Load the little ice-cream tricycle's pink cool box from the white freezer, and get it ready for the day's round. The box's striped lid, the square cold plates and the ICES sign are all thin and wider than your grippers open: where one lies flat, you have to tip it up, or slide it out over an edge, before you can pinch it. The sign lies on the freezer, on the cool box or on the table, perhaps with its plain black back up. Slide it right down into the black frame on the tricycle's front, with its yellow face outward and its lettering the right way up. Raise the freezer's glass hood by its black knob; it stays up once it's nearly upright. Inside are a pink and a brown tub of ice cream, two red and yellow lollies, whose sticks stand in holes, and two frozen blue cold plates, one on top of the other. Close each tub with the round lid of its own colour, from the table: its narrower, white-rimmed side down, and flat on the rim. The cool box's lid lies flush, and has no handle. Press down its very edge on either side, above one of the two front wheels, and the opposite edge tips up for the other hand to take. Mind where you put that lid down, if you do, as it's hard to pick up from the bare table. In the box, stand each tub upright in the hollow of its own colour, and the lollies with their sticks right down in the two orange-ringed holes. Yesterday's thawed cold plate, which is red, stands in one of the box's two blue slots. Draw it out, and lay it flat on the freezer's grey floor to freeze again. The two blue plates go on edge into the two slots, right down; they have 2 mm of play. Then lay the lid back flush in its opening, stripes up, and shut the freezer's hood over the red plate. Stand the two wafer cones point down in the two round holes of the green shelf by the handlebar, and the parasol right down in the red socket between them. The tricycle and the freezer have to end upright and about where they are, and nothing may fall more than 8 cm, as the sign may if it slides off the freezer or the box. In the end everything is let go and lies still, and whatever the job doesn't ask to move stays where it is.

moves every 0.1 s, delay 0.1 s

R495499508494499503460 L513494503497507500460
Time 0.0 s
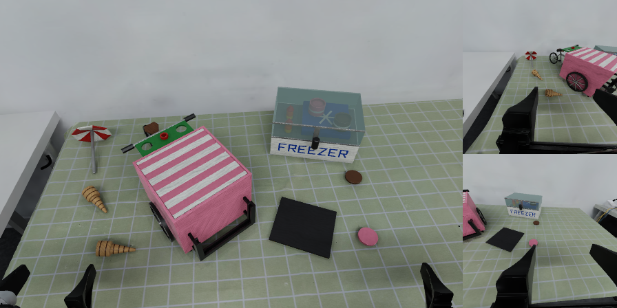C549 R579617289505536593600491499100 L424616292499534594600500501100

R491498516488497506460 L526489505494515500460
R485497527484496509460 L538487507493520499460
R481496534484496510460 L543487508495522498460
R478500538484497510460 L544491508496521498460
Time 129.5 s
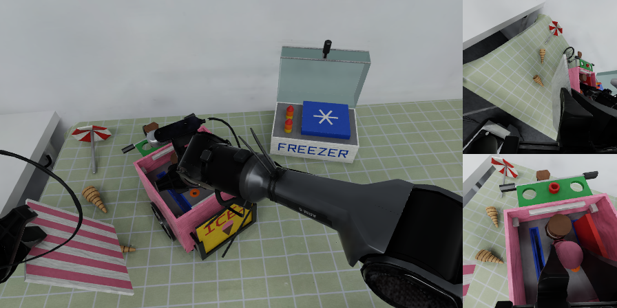C549 R473625342475581553589498546040 L424602296501575566569451554005

R500489502
R500489502
R500490502
R499491502
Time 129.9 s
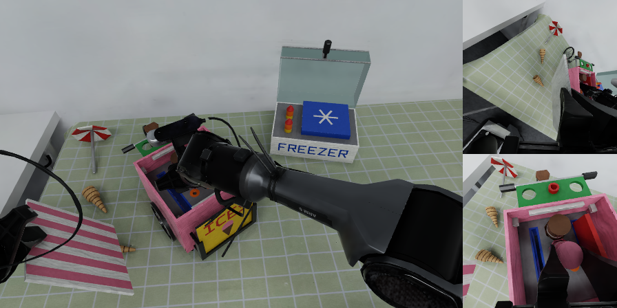C549 R474625342475581553589498545040 L424602296501575566569451554005

R499492502
R498493501
R495495502502499502500
R494495503502498503500
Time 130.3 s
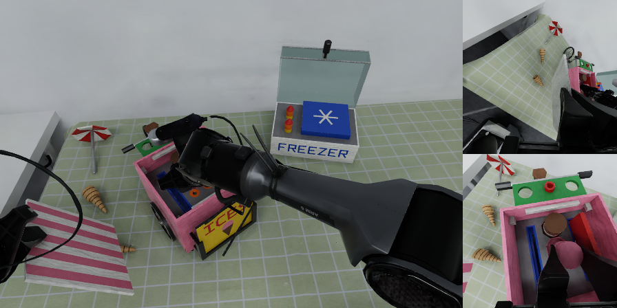C549 R475624341478582553589496545040 L424602296501575566569451554005

R494495503502499503500
R495496502502499502500
R496497501
R498498501
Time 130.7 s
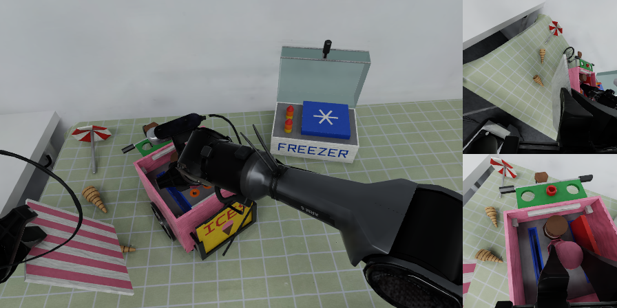C549 R474623342476581553589497545040 L424602296501575566569451554005

hold
hold
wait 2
R499501501495499498500
R498501502490499496500
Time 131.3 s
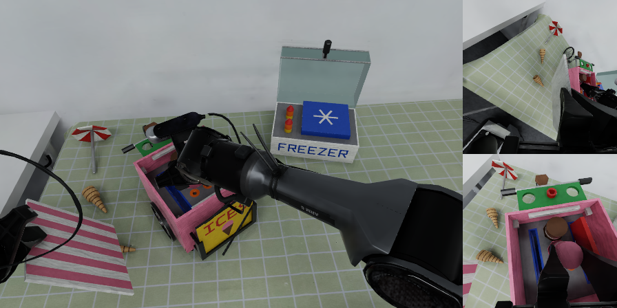C549 R473621343475580554589497546040 L424602296501575566569451554005

R500508499490499495500
R505518497492500495500
R506519497495501496500
R504518498498501498500
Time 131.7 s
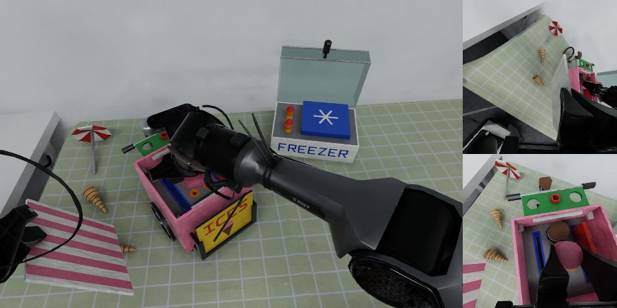C549 R472620343475583549588498547040 L424602296501575566569451554005

R503517497499500499500
R502516497504500502500
R501512499508500504500
R501506500507501504500
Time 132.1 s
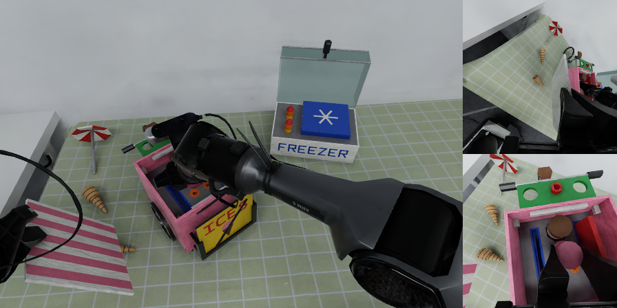C549 R473625342475583551588498547040 L424602296501575566569451554005

R499503500504500502500
R500503500
R500503500
R500503500
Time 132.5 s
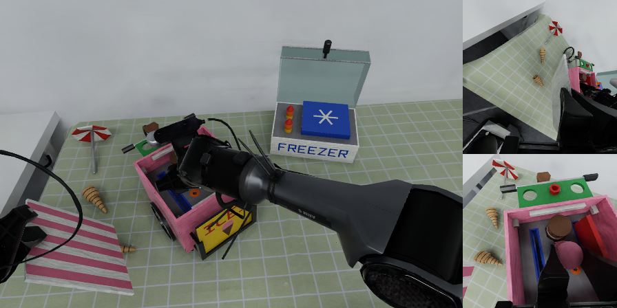C549 R473625342474579555589497546040 L424602296501575566569452554005

R500503500
R500502500
R500502500
R500502500
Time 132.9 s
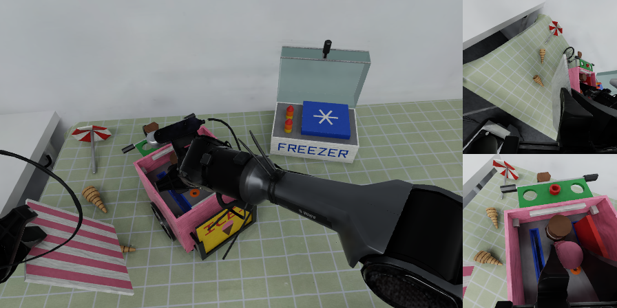C549 R473625342474579555589497546040 L424602296501575566569452554005

R500502500
R500502500
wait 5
R500501500500500500514
R500501500500500500508
hold
R503503499
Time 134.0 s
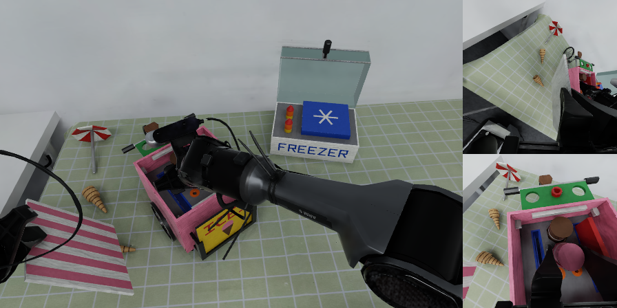C549 R472625343472578556588498547049 L424602296501575566569452554005

R504503499
R504502499
R503502499
R505494494
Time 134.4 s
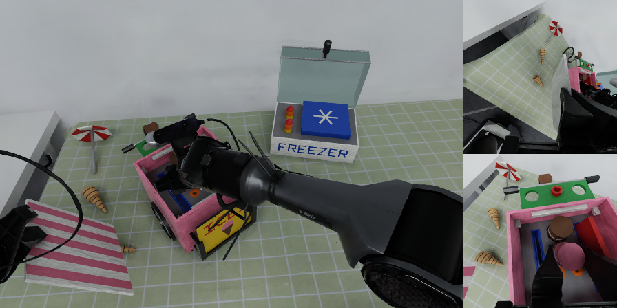C549 R472625343472579555588498547048 L424602296501575566569452554005

R507487490
R508480487
R506473485
R516461497501501501495
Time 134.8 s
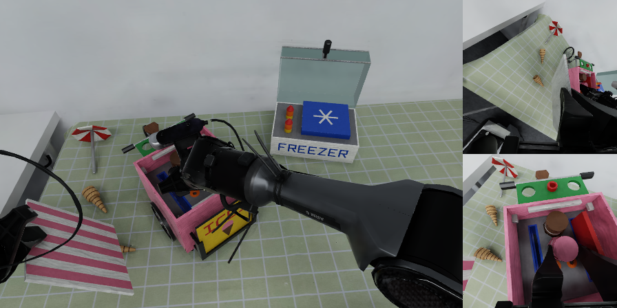C549 R475622340474580555589497546048 L424602296501575566569452554005

R526452510501501500495
R533458520501501499493
R536466526500502500493
R535475526500502500493
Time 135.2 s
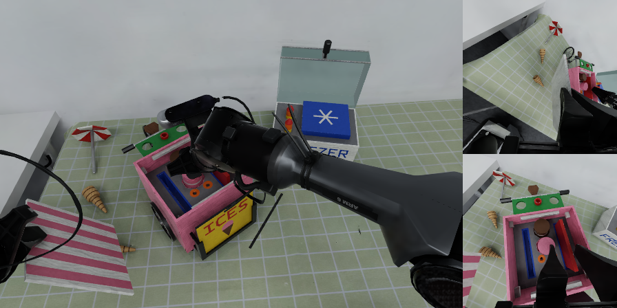C549 R483612343476580556589495545040 L424602296501575566569452554005

R533485525499501500493
R532491526499501500494
R532494527498501501500
R532498527
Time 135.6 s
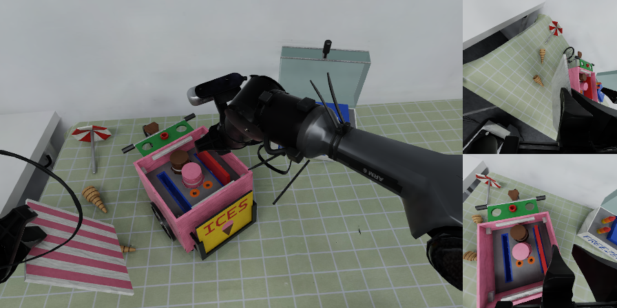C549 R495610352479581555590494543031 L424602296501575566569452554005

R531502527498501501500
R530505527
R528509527499501501500
R528511527
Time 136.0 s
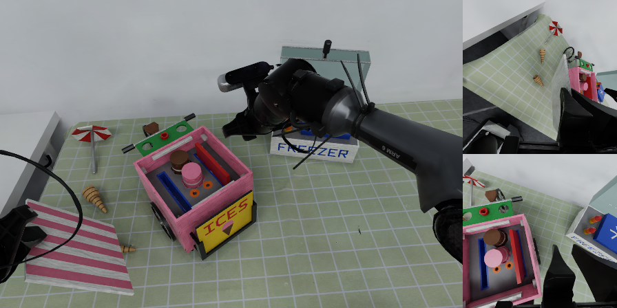C549 R507611360481583553591495541031 L424602296501575566569452554005

R527512528499500501500
R527513528499500501500
R527513528
R525512526500501502500
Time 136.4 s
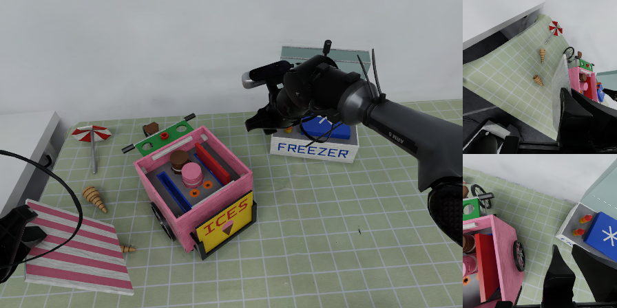C549 R518617368483585550592495539031 L424602296501575566569452554005

R516507520
R512505517
R510503516
R509503516502500502500
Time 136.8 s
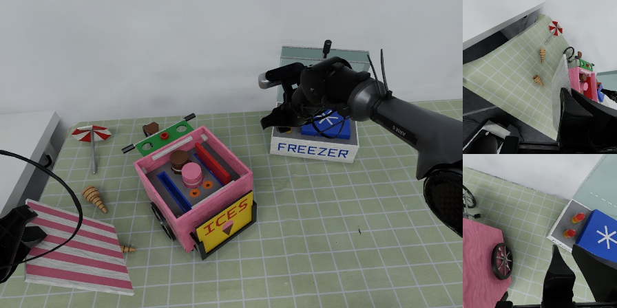C549 R525622373484586549592495538031 L424602296501575566569452554005

R509502515
R506501513
R504500511
R503499510
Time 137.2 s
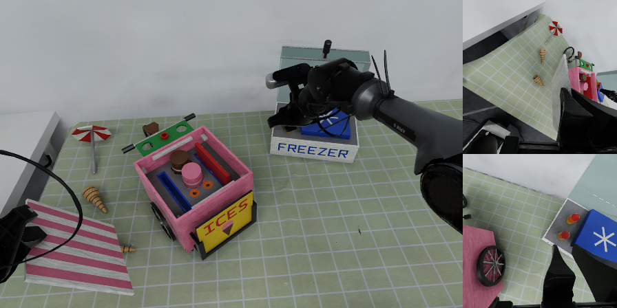C549 R529625376485586549593495538031 L424602296501575566569452554005

R503498510501500503500
R503498510
R504498510
R502498506
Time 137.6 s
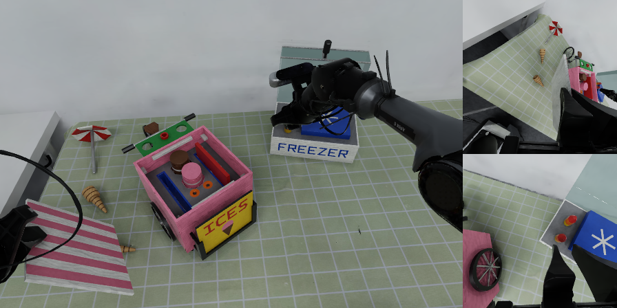C549 R531625378484586549593496537031 L424602296501575566569452554005

R500498504
R499497503
R498497503
R498496503
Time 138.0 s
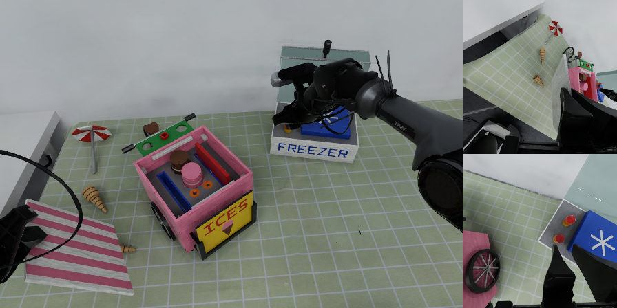C549 R531626379483586549593496537031 L424602296501575566569452554005

R499497502
R500498501
hold
hold
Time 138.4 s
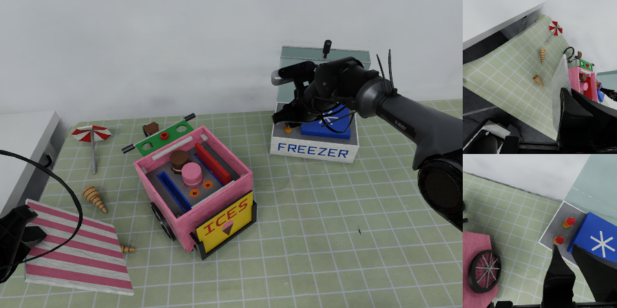C549 R531625380482585549593497538031 L424602296501575566569452554005

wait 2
R498505504
R496510507
R496511508501499499500
R496511507
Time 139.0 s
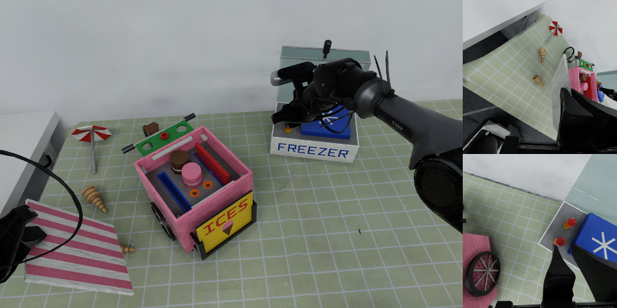C549 R531627381482585549593498538031 L424602296501575566569452554005

R496508506
R496507506
R495506506
R495507506
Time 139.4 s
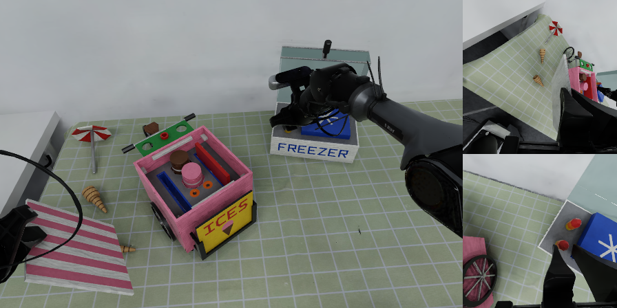C549 R530630382482585549593498538031 L424602296501575566569452554005

R496507506
R496504504
R497502502
R497500501
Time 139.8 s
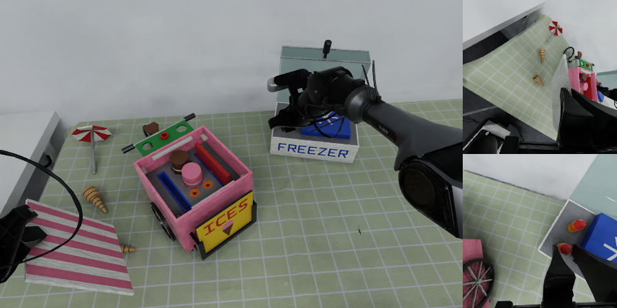C549 R530633384482585549593498538031 L424602296501575566569452554005

R497499501501500500495
R497499501501500500495
R497499501501500500493
R498500501501500500493
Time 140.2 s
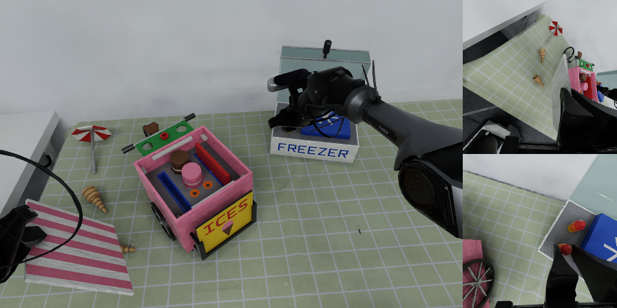C549 R530632384482585549593497538024 L424602296501575566569452554005

R499500501501500500493
R499500500500500499493
R499501500500500499493
R499501499499500500495
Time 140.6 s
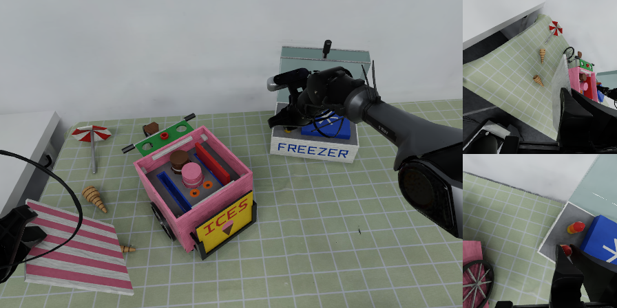C549 R530632384482585550593497538019 L424602296501575566569452554005

R500501499499500500495
R500501499499500500507
hold
hold
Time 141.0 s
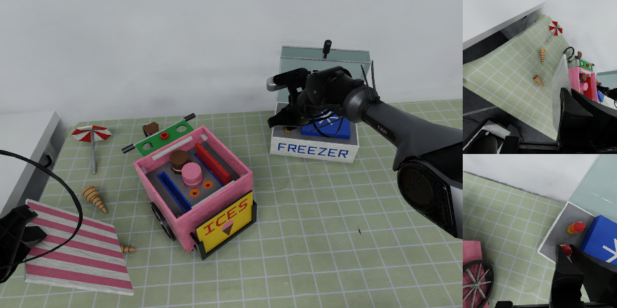C549 R530632384483585550593497538019 L424602296501575566569452554005

hold
R500485499
R500470498
R492456489
R485448479501499500500
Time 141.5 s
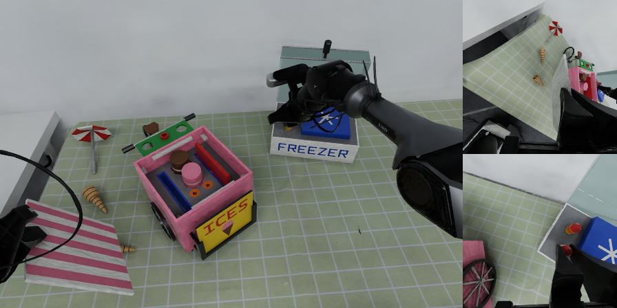C549 R529629384483586549593497538019 L424602296501575566569452554005

R478451471
R475458469
R477468468500499499500
R487482477
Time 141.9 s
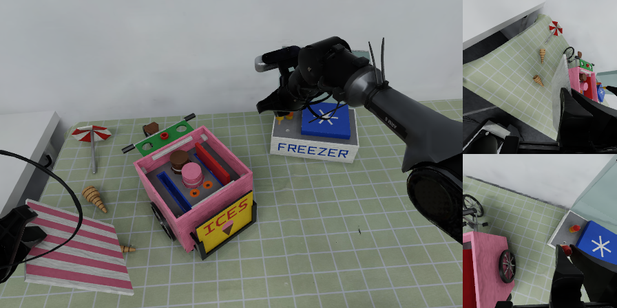C549 R521614376482585550592497539019 L424602296501575566569452554005

R488484476
R485483473500500499500
R482479469500500500500
R485482476
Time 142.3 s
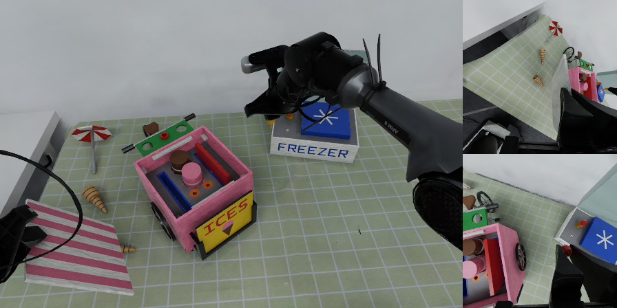C549 R515610369482586548591497540019 L424602296501575566569452554005

R485483475
R484483472500499500500
R481483468
R486485476
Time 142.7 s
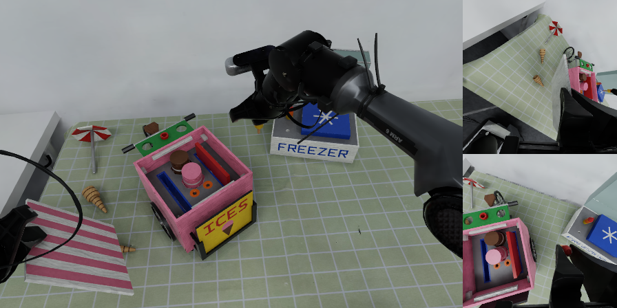C549 R507605359480586548591497542019 L424602296501575566569452554005

R485487475
R483489472500499500500
R481488467
R486490475
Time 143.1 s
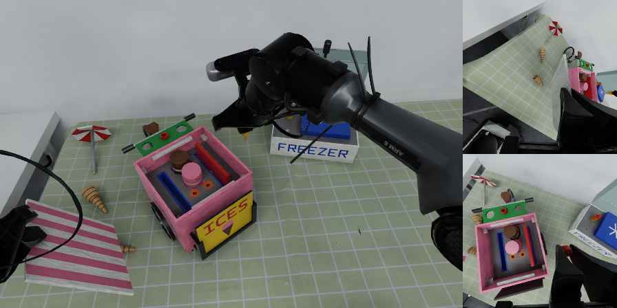C549 R499602350479586547590498543019 L424602296501575566569452554005

R485493475
R482497473501499500500
R478500470
R484499477
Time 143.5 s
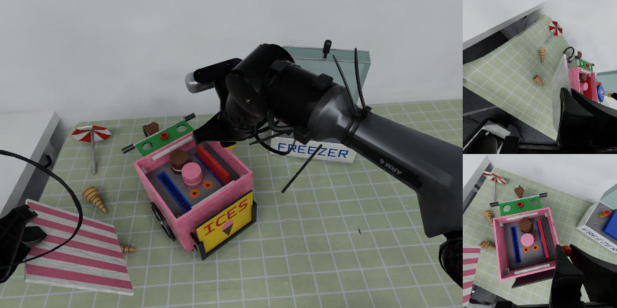C549 R492602341479586546589498545019 L424602296501575566569452554005

R483505482501499500500
R481511483
R478516484
R481515487
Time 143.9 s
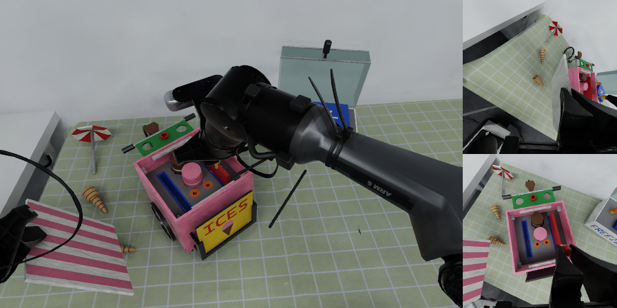C549 R486604336479586546589498545019 L424602296501575566569452554005

R483518493501499500500
R487517498
R488516501502499500500
R489515500
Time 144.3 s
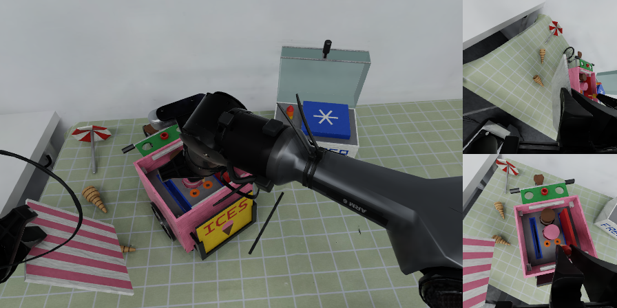C549 R480609333478586546589498546019 L424602296501575566569452554005

R491512500
R493510500
R494508501
R495508501
